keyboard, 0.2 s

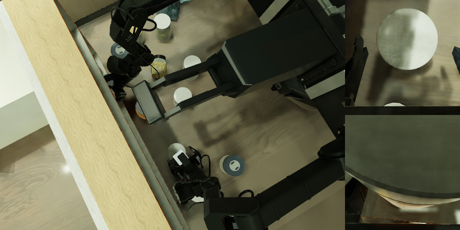R -283 897 243, -73 49 -48, -55 0 83, 95. L 33 919 -8, -40 77 50, 78 -1 63, 101. Camera 1055, 0 98 18, 100 0 0

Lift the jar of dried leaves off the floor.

R> d1 w1 z2 L> a3 f22 w4
